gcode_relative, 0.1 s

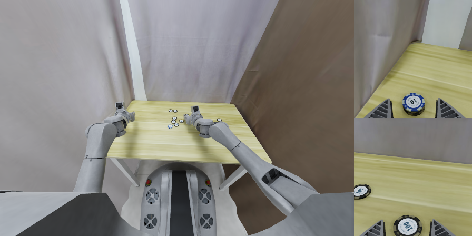R 514 -73 30, 85 15 -51, 17 -99 0, 51. L 469 369 81, 83 26 -50, 30 -96 0, 51. Base. Camera -110 25 571, 74 -1 -68, 0 -100 1

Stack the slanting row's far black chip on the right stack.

T1 G91 G1 X0.7 Y0.2 Z0.9 A0.0 B0.0 C0.0 S52.2
T2 G91 G1 X0.0 Y0.0 Z0.0 A0.0 B0.0 C0.0 S52.0
